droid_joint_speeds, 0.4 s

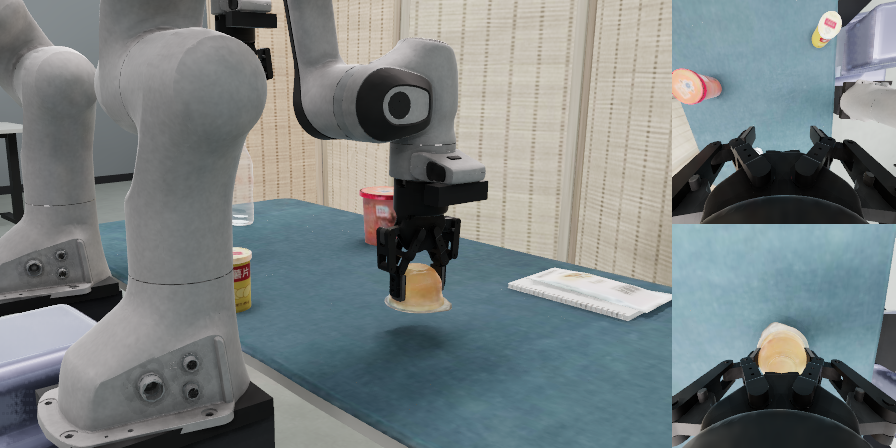R joints 0 -4 -2 -166 -1 163 44, 343 -259 70, 0 0 -100, -100 0 0, 64. L joints -1 -40 0 -153 0 113 45, 335 248 313, 0 1 -100, -100 2 0, 85. Camera -269 -895 356, 58 79 -22, 81 -59 0

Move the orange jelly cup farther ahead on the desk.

[0.19, 0.14, 0.22, 0.20, 0.01, -0.06, 0.41, 0.71, 0.00, 0.00, 0.00, 0.00, 0.00, 0.00, 0.00, 0.00]
